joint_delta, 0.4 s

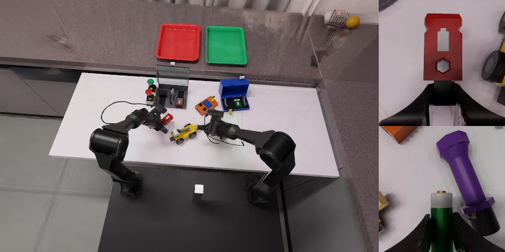R joints 49 99 -54 -35 40 81, 280 -82 77, 42 -5 -90, -9 -100 1, 22. L joints -12 90 -40 -33 25 52, 293 189 67, 31 -25 -92, -60 -80 1, 16. Camera -179 37 995, 46 0 -89, 5 -100 2

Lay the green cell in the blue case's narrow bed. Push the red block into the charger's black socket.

R372497449560461273478 L493523428644490241484
